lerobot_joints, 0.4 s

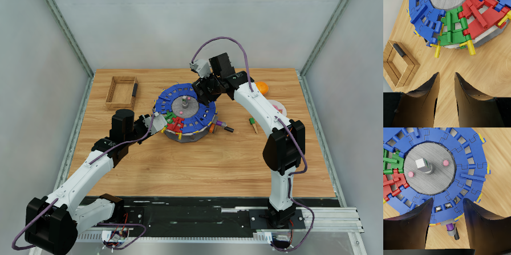R joints 27 113 110 -43 -16 -17, 439 -27 192, 44 55 -71, 78 -63 0, 50. L joints -20 61 41 -13 9 44, 316 193 158, 72 -42 -55, -69 -52 -50, 24. Camera -142 -3 941, 50 2 -86, 2 -100 -2
{"right_j1.pos": 27.3, "right_j2.pos": 113.5, "right_j3.pos": 109.9, "right_j4.pos": -42.7, "right_j5.pos": -16.0, "right_j6.pos": -16.9, "right_grip.pos": 56, "left_j1.pos": -19.7, "left_j2.pos": 60.9, "left_j3.pos": 40.8, "left_j4.pos": -13.1, "left_j5.pos": 9.0, "left_j6.pos": 43.6, "left_grip.pos": 27}

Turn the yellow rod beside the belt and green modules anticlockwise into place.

{"right_j1.pos": 27.3, "right_j2.pos": 113.5, "right_j3.pos": 109.9, "right_j4.pos": -42.7, "right_j5.pos": -16.0, "right_j6.pos": -16.9, "right_grip.pos": 57, "left_j1.pos": -14.1, "left_j2.pos": 61.7, "left_j3.pos": 24.3, "left_j4.pos": 18.1, "left_j5.pos": 19.2, "left_j6.pos": 63.4, "left_grip.pos": 36}
